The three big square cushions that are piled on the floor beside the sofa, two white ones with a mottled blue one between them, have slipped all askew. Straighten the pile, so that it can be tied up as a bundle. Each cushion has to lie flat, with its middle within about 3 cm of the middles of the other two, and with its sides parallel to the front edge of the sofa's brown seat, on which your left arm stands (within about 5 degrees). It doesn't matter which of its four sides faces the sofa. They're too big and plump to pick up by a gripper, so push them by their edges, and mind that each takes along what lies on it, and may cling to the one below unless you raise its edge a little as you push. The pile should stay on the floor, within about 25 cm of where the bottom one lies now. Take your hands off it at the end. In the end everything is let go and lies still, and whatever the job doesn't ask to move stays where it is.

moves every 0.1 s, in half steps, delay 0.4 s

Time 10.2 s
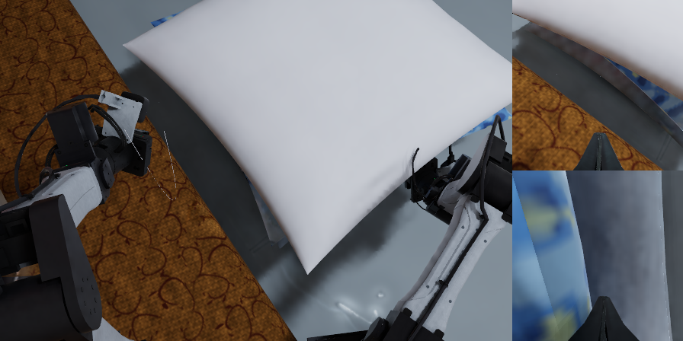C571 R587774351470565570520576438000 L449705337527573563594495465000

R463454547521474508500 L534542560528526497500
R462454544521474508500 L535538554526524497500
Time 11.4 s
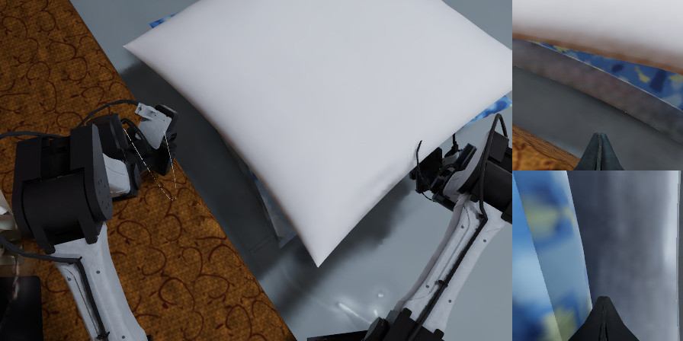C571 R589773355468565569522576439000 L456732349541563566585499448000

R460456538522476506500 L525506508509512495500
R460456538522476506500 L523502508508510497500
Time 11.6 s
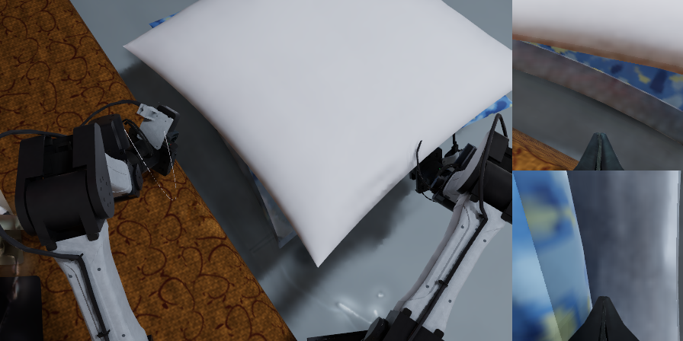C571 R589773355468565569522576439000 L456733349542562566585499447000

R460456538522476506500 L521498508506510497500
R460456538523476506500 L521496508506510497500
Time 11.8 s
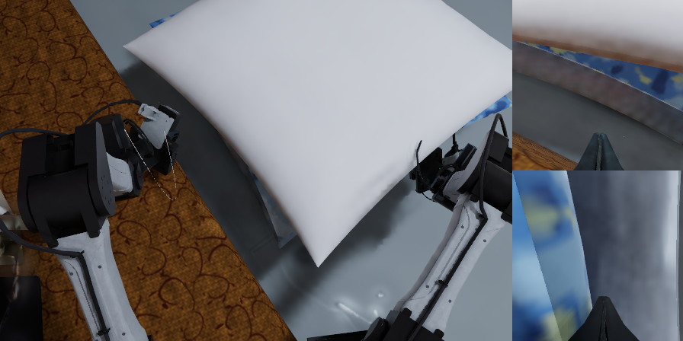C571 R589773355468565569522576439000 L457734350542562566584499446000

R460456538522476506500 L519498508506510497500
R462456539522476506500 L520498506506510497500
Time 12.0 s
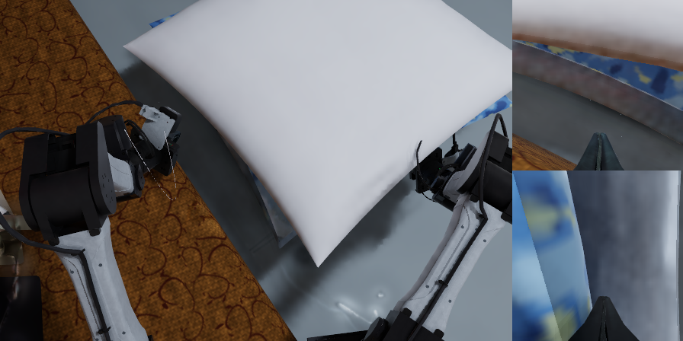C571 R589773355468565569522576439000 L457735350543562566584500446000

R460456538522476506500 L518500506504508496500
R460456538523476506500 L512500501502506496500
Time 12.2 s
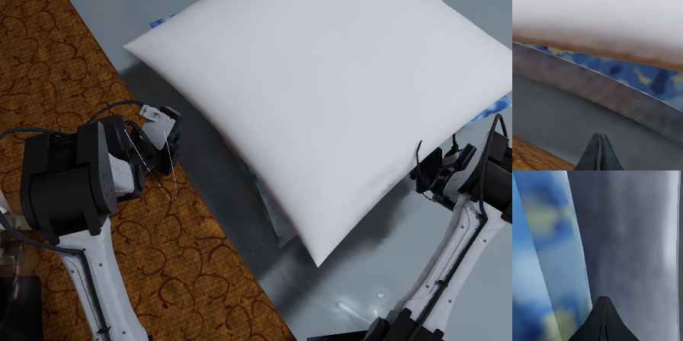C571 R589773355468565569522576439000 L457735350543561566584500446000

R460456538522476506500 L506500501
R460456538522476506500
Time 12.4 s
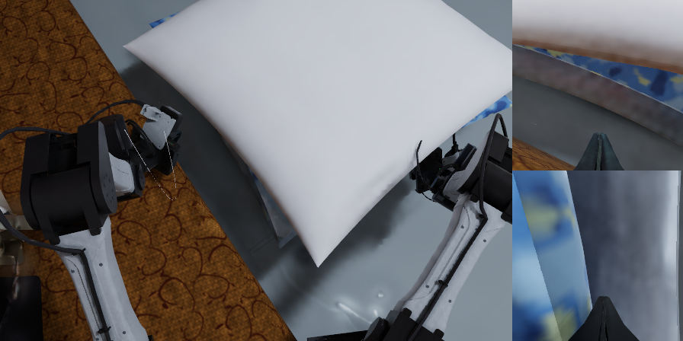C571 R589773355468565569522576439000 L458734351544560567583500444000

R460456538522476506500
R460456538522476506500
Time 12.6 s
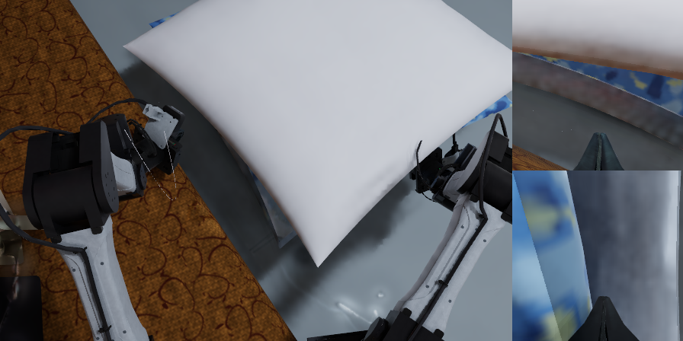C571 R589773355468565569522576439000 L459734351546559566582500443000

R460456538522476506500
R459456548522474506500
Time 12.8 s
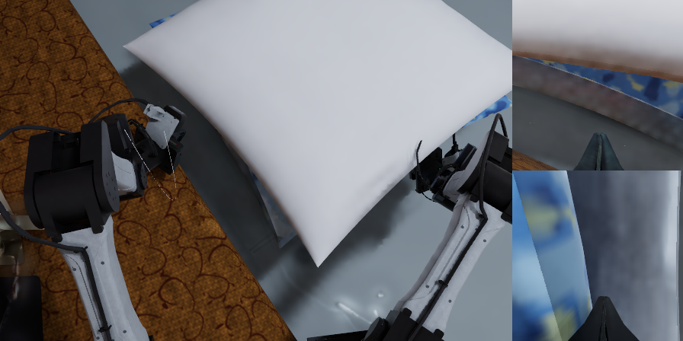C571 R589773355468565569522576439000 L460734351547559566582500442000

R456458560522474506500
R453458568523472506500
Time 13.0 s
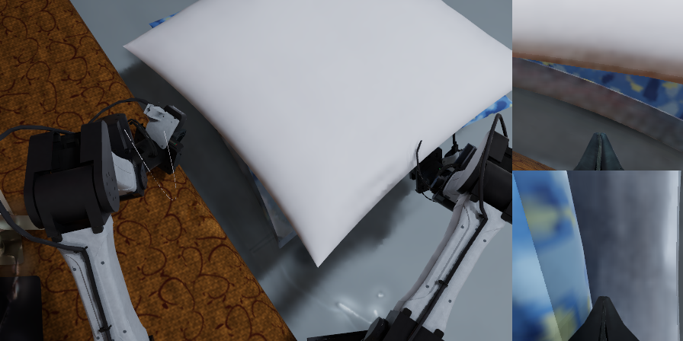C571 R589773355468565569522576439000 L460734351547559566581500442000

R451460574523472506500
R447468567521472508500
R442478559517472512500
R442488539513474513500
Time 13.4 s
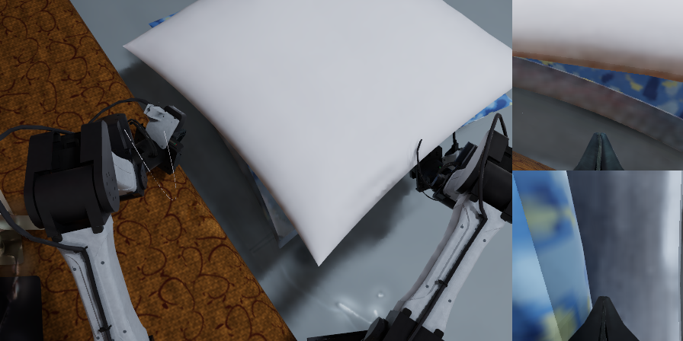C571 R589772357468564569523576440000 L460734351547559566581500442000

R440496522511476513500
R437500510509476515500
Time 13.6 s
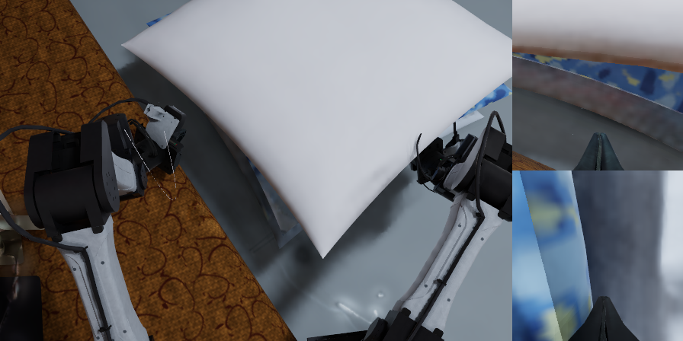C571 R590770361468563570525578442000 L460734351547559566581500442000

R437502508509478515500
R449506489509476515500 L511508513
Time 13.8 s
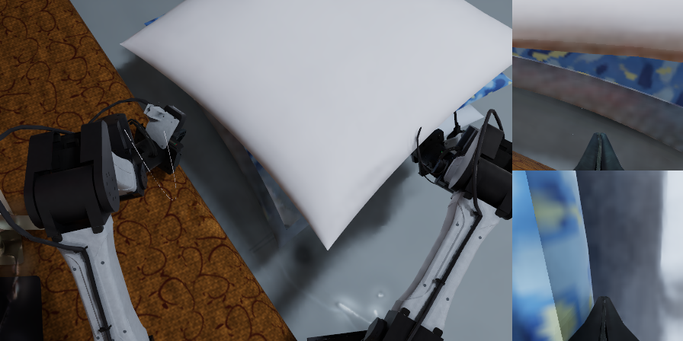C571 R590768366467562572527579444000 L460734351547559566581500442000

R463508470507474515500 L524514526
R477514448507470515500 L533520533
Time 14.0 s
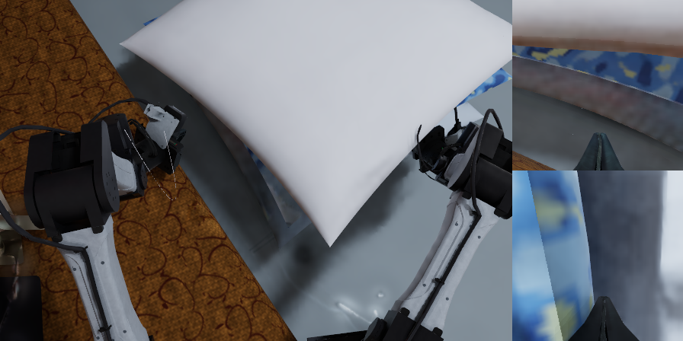C571 R590768366467562572527579445000 L460734351547559566581500442000

R493518425505470515500 L537520532
R502522422503474514500 L528516527498494502500
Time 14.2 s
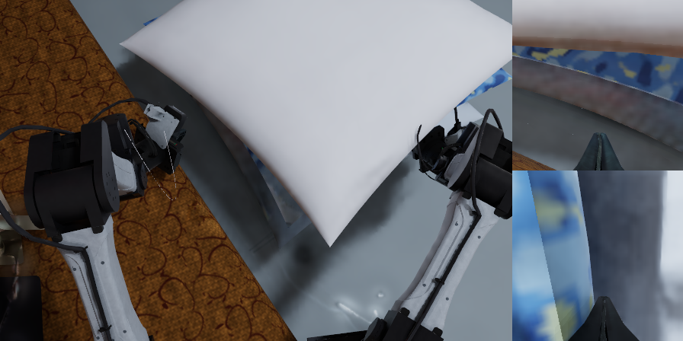C571 R590768366467562572527579445000 L460734351547558566581500442000

R510524415501478510500 L521516528498492502500
R524540396489484507500 L519516530498492502500
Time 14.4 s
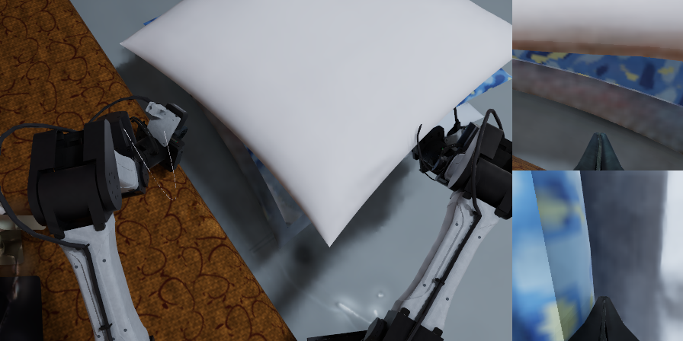C571 R590768365464561571529579447000 L462736354548558566580500441000

R524546394483488506500 L517516530498492502500
R511528389481490506500 L519506532498492502500
